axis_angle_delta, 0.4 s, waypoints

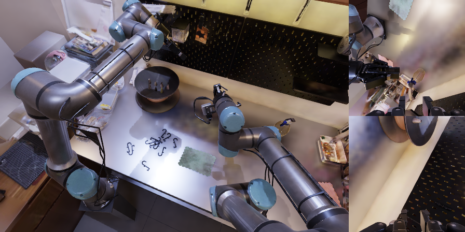R 419 -193 343, 85 1 -53, 50 33 80, 22. L 534 -24 455, -32 -76 -57, 84 5 -54, 27. Camera -192 -24 1038, 56 3 -83, 6 -100 0

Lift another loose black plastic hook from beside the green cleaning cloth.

right position: -2.5 0.3 -1.3; rotation: 0.64 0.52 0.57 2.6; gripper: 2.3
left position: 0.0 0.0 0.0; gripper: 2.6
